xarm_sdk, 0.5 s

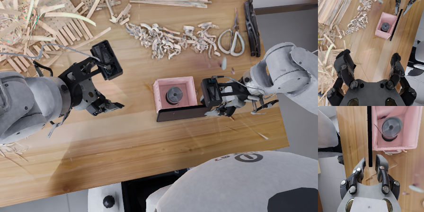R 245 -114 54, -19 59 -78, 96 -5 -27, 29. L 324 154 180, 23 -68 -70, -95 -32 0, 104. Camera 170 173 844, 13 -18 -97, -17 -97 16
right.set_servo_cartesian([244.7, -113.7, 54.1, -161.1, -33.9, 76.3])
right.set_gripper_position(206)
left.set_servo_cartesian([324.5, 154.5, 180.5, -179.7, -45.6, -71.5])
left.set_gripper_position(736)

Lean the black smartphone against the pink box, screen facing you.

right.set_servo_cartesian([246.7, -120.7, 65.3, -161.1, -34.0, 76.4])
right.set_gripper_position(212)
left.set_servo_cartesian([324.4, 154.4, 180.5, -179.6, -45.6, -71.6])
left.set_gripper_position(737)
